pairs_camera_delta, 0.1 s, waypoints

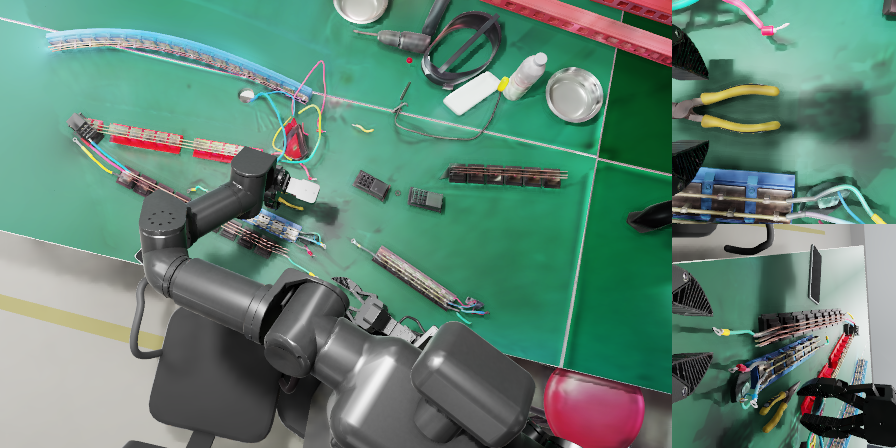R -10 166 1432, -76 -46 46, 57 -82 10, 30. L -152 -85 1474, 5 13 99, -33 94 -11, 50. Camera 1512, 1 -12 -99

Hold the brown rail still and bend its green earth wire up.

R: position x=+0 y=+0 z=+0 rotation rx=+0.0 ry=+0.0 rz=+0.1 grip=-1 | L: position x=-10 y=+27 z=-23 rotation rx=-0.3 ry=-0.7 rz=+0.5 grip=-8
